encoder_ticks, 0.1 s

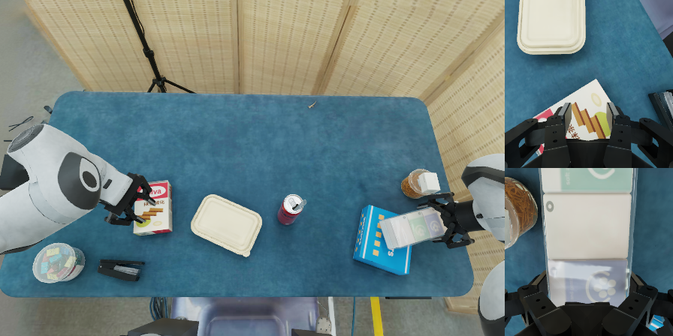R joints 3 20 -38 -131 39 131 -39, 421 -491 76, 3 31 -95, -94 -31 -13, 85. L joints 2 -6 14 -151 -20 132 96, 370 305 128, -11 -32 -94, -94 33 0, 41. Camera 209 17 840, 40 1 -92, 9 -100 2
2081,2281,1615,563,2490,3534,1610,85,2074,1985,2210,332,1815,3548,3140,41

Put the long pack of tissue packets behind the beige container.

2081,2283,1616,563,2489,3534,1609,81,2074,1985,2210,332,1815,3548,3140,42
